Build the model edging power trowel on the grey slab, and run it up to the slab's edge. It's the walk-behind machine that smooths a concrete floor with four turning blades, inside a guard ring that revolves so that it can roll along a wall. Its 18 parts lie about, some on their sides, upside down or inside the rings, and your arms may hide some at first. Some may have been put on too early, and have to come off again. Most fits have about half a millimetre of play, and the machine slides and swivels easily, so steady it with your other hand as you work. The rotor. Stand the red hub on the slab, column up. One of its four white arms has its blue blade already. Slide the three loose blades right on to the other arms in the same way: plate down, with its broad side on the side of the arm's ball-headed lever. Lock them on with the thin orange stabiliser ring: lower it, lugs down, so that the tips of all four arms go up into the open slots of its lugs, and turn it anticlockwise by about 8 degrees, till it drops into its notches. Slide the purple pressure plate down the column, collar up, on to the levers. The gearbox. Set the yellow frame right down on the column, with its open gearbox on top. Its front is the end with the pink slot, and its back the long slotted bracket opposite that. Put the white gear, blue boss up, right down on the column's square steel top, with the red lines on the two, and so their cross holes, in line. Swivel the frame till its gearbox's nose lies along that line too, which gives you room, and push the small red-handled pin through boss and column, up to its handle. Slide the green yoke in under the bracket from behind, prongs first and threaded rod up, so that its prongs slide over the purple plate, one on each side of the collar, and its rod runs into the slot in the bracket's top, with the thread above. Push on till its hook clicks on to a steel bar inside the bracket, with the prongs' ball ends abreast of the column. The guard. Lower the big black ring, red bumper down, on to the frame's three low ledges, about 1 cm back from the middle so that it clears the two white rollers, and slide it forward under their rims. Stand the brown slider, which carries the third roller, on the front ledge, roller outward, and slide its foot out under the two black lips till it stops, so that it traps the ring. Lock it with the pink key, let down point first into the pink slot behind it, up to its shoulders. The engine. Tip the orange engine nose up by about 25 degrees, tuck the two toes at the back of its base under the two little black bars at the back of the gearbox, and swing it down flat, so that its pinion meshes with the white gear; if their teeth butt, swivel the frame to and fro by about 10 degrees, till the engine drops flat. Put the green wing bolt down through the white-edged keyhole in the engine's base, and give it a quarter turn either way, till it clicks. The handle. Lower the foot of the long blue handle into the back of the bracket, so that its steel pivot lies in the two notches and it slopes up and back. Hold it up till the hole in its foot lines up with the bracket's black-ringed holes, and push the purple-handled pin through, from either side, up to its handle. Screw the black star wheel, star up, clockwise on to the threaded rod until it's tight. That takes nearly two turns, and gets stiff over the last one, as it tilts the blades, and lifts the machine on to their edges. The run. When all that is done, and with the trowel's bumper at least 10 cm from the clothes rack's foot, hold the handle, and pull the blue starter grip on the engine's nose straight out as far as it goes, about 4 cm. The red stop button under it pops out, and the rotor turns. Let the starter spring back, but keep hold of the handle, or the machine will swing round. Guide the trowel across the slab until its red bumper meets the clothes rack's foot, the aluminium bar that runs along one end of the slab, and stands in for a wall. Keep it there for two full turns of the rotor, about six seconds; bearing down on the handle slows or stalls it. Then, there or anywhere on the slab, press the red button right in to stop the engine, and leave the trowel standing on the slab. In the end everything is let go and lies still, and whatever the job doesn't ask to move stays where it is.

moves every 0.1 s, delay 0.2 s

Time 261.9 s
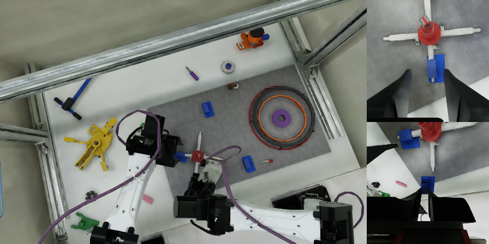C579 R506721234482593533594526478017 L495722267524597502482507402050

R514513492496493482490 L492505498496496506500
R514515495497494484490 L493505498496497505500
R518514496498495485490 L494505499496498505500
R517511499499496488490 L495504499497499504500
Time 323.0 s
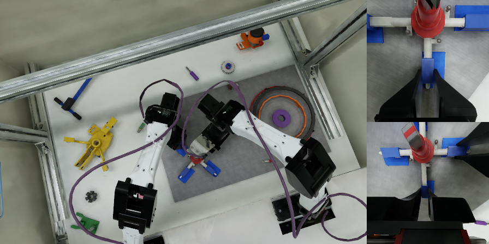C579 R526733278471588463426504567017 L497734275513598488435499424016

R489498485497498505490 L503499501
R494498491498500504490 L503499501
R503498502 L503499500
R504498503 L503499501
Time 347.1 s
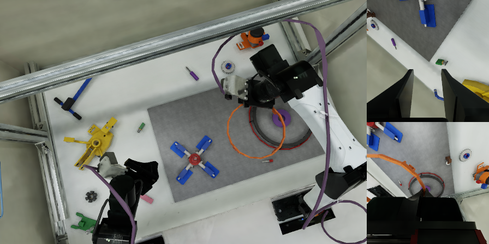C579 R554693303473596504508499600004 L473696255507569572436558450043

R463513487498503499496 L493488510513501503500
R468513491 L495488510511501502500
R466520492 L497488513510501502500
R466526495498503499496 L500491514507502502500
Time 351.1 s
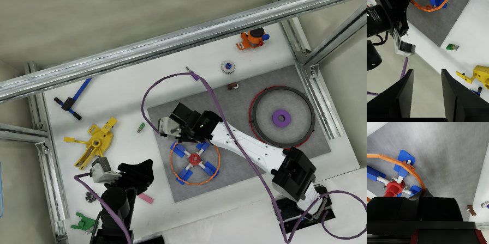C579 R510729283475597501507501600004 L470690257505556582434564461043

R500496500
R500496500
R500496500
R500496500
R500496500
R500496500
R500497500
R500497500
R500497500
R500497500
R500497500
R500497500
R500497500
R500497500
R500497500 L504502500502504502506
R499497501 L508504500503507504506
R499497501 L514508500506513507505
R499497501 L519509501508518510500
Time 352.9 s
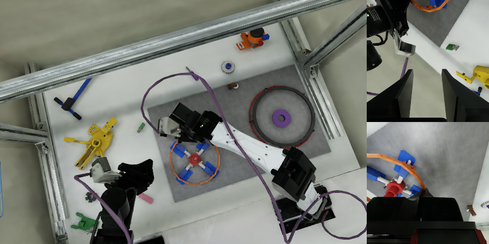C579 R510729283475597501507501600004 L470691257505557582433563461046

R499497501 L524508502511523511500
R499497501 L526504503514525512500
R499497501 L526502505516526513500
R499498501 L527501505516526513500
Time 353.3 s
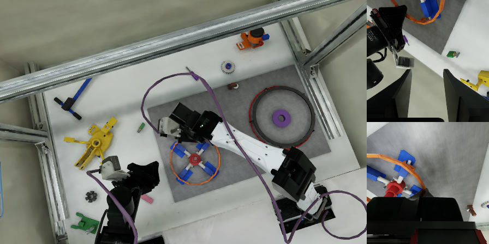C579 R510729283475597501507501600004 L474697256512556582424559471049

R499498501 L527500505517527513500
L527502505516527513500
L527505504516527513500
L527505504516527513500
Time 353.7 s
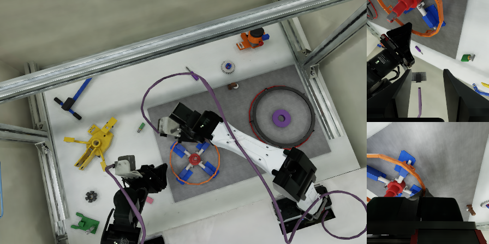C579 R509729283474597501507500600004 L480701256525550583414552495049

L528505503516527513500
L528504504516527513500
L528504503516527512500
L528504503516527512500
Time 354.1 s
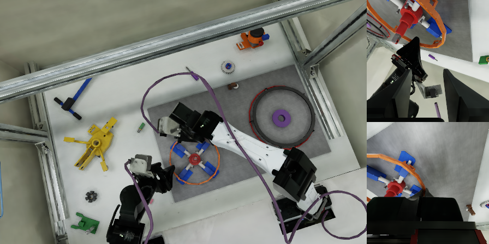C579 R509728283474597502507500600004 L487706257539547580411541519049

L527505502517527512500
L528505501517528512500
L528505500517528512500
L526504500516526511500
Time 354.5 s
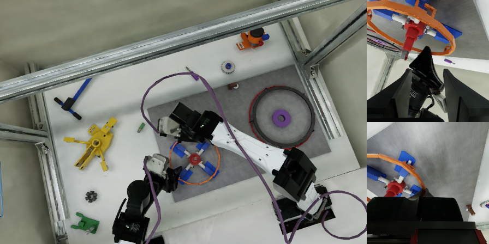C579 R509728283474597502507500600004 L493710257551545573414528543049

L521501500514521508500
L519499500512519507500
L517498500511517506500
L517498500510516505500
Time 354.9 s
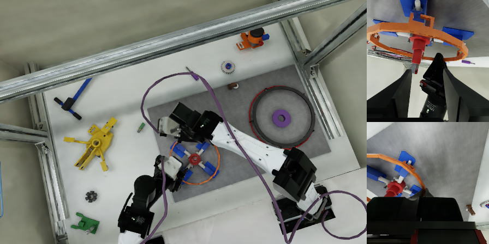C579 R509728283474597502507500600004 L499714257561544566423515561049

L517496501510515504500
L514492503509512502500
L514491503509511502500
L514490504510511502500
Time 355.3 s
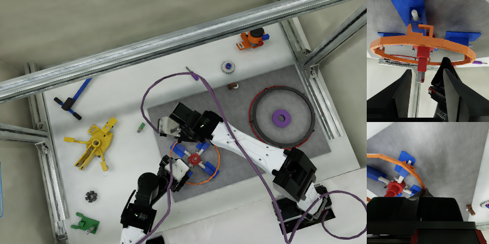C579 R509728283474597502507500600004 L502717256566546560429508570049

L516491504510512503500
L514489505509511502500
L511487505508508500500
L509486505507506499500
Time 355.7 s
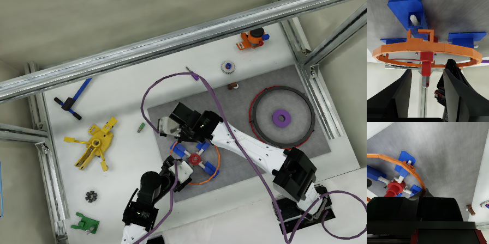C579 R509728283474597502507500600004 L503719256568546557434504575049

L508487504506505498500
L508487504505505498500
L508487504505505498500
L507488504504504499500
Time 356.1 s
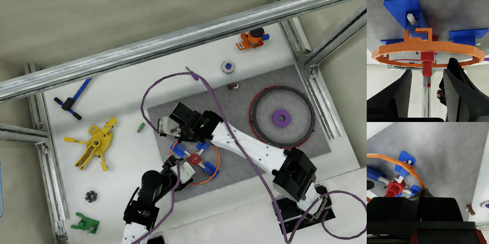C579 R509728283474597502507500600004 L504718256569546556436501577049

L505492502503503499500
L502497500
hold
hold
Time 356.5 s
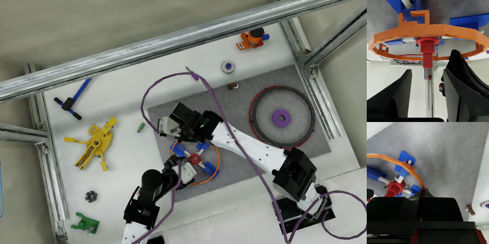C579 R509728283474597502507500600004 L506715257572543555439499580049

L499502500
L499502500
L499502500
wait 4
L503505503
L507508506
L507507506
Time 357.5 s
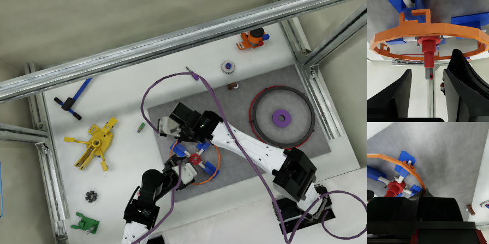C579 R509728283474597502507500600004 L506715257572542555440499580049

L508505508
L507501510502497499500
L508500512502497499500
L508500512502497499500
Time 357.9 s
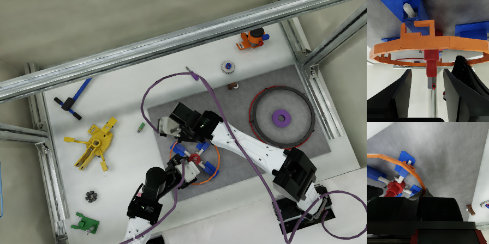C579 R509728283474597502507500600004 L508719258573544553441500581049

L506498511502497499500
L505496511503497499500
L505497511502497499500
L506498511502497499500
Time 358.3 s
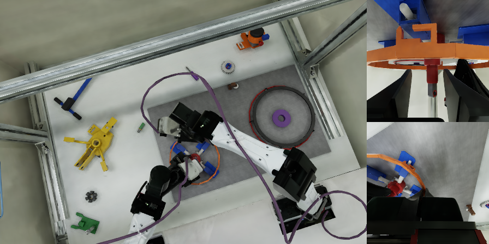C579 R509728283474597502507500600004 L511721259573544553441500581049

L505497509
L503496507
L501494506
L500494506
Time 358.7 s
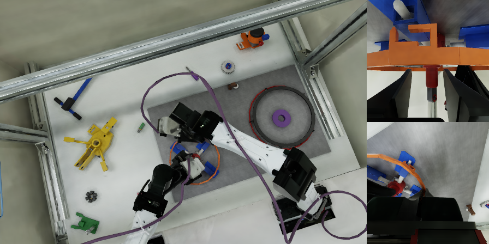C579 R509728283474597502507500600004 L512722260572544553441500581049

L500495505
L500495505
L500495504501499499460
L500496503501499499460
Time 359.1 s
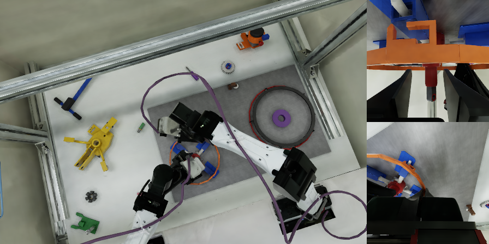C579 R509728283474597502507500600004 L512722261572543554440499580049

L500498501500500500463
L500499500500500500483
L500499500500500500483
L501499500500500500484
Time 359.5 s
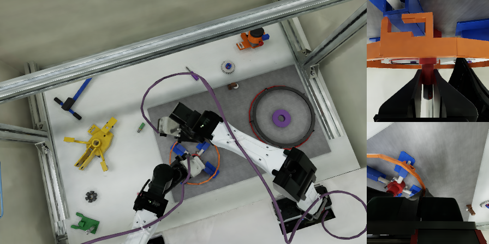C579 R509728283474597502507500600004 L512721262572543555439499579018

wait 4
R500501499
hold
R500502499500499501496
R500502499
R500502499
R500502499
R500502499
R500502499
hold
R498498501
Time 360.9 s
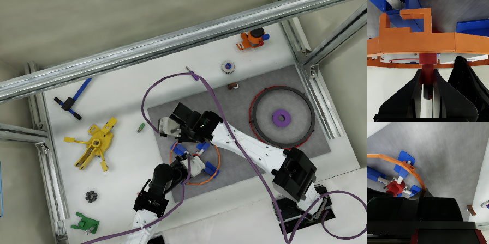C579 R510729283474597501507501600004 L512721262571543555439499579018

R498497501
R499497501
R500498500
hold
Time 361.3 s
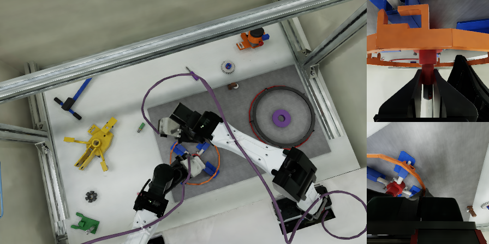C579 R509729282474596501506501600004 L512721262571543555439499579018

hold
hold
hold
hold
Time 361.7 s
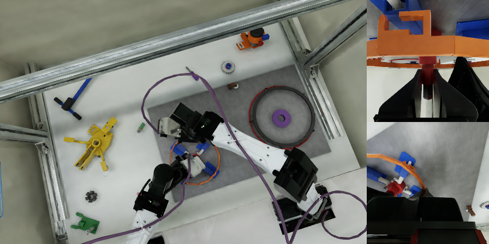C579 R509729283473596501506500600004 L512721262571543555439499579018

R501501501
R502501501
R502502501
R501502500
R501501501
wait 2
R500501501
hold
R501503501499501499496
R501505501
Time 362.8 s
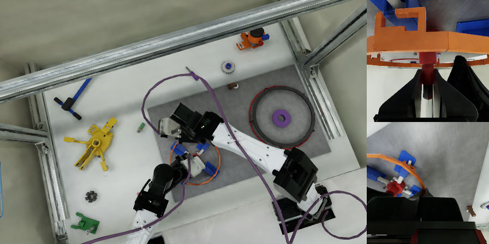C579 R510729282473596501506500600004 L512721262571543555439499579018

R501505501
R501506501
R501506501
R501506501
R501506501
R501506501
R501506501
R501506500
R501505501
R501505500
R501505500
R501505500
R501505500
R501503500
hold
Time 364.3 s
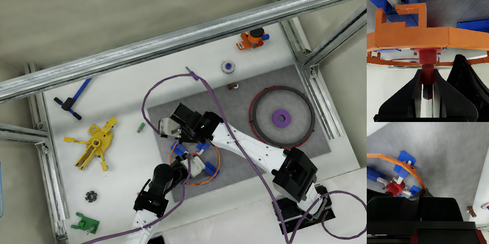C579 R510730282474596501506501600004 L512721262571543555439499579018

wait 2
R499500500
R499502499
R498504499
R498506498501499501496
R498507497
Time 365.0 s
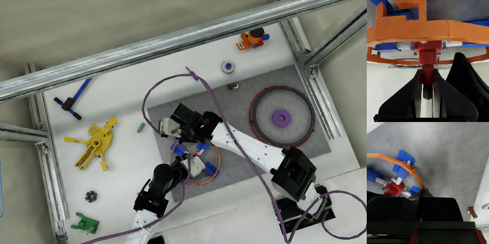C579 R510731282474597501506501600004 L512721262571543555439499579018

R498508497
R497504497
R498503497
R498502497
